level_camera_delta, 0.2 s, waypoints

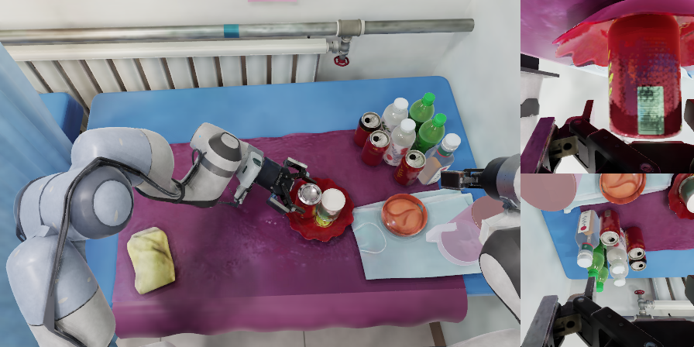R 390 739 365, -2 87 49, -100 0 -4, 88. L 115 1047 453, 85 40 -36, 38 2 93, 88. Camera 1142, -2 89 45, 100 2 0

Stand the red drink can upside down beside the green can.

R500500500500500500500 L480487511502499499499
